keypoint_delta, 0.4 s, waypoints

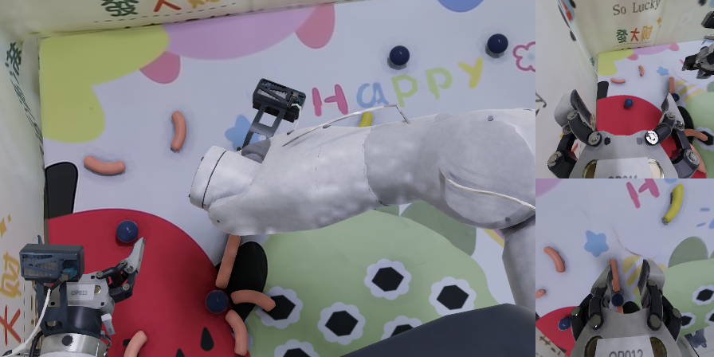R 13 963 352, 20 85 48, 93 0 -37, 45. L -232 860 207, -1 26 96, 100 2 0, 126. Camera 1042, 0 95 32, 100 0 0

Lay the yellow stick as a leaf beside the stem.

R622509575521512482511512446
